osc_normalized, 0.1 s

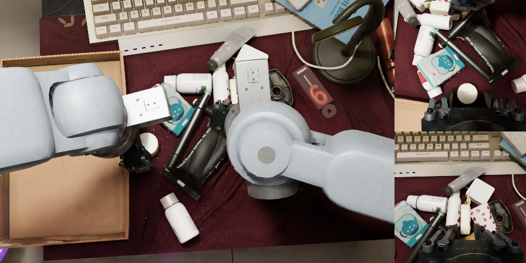R 463 -70 51, 38 2 -93, 4 -100 0, 27. L 407 79 46, 3 -17 -98, -98 -18 0, 55. Camera 249 7 1000, 18 -1 -98, -6 -100 0

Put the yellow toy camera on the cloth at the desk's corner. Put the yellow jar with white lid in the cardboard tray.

[0.007, 0.003, -0.015, 0.000, 0.000, 0.000, 0.50, 0.000, -0.006, -0.038, 0.000, 0.000, 0.000, -0.07]
